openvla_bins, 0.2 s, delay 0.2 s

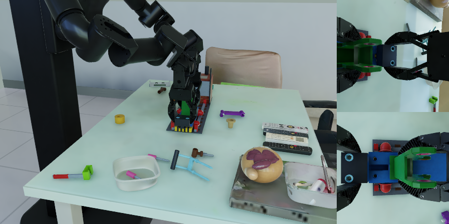R 57 30 1232, 5 81 58, 97 9 -21, 56. L 78 -24 1314, -16 91 -38, -98 -9 20, 42. Camera 556, 0 -93 -37

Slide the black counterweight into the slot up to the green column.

128 128 128 128 128 128 38 128 128 128 128 128 128 0
